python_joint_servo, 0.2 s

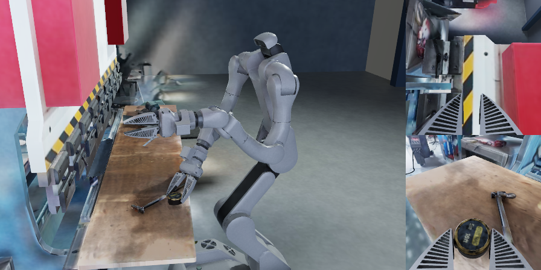R joints -53 0 -55 -103 44 -59 -41, 335 252 37, 58 46 -67, 62 -78 0, 67. L joints 70 3 -20 -131 -102 8 43, 521 375 400, 99 10 0, 0 0 100, 31. Base. Camera 610 1672 838, -25 -91 -34, -96 27 0
right.servo_j([-0.920, -0.007, -0.956, -1.805, 0.769, -1.034, -0.715])
right.gripper.move(0.067)
left.servo_j([1.214, 0.058, -0.343, -2.290, -1.777, 0.138, 0.755])
left.gripper.move(0.031)
base.move(0.000, 0.000, 0.000)

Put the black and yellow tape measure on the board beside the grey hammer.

right.servo_j([-0.920, -0.013, -0.962, -1.795, 0.762, -1.019, -0.706])
right.gripper.move(0.050)
left.gripper.move(0.032)
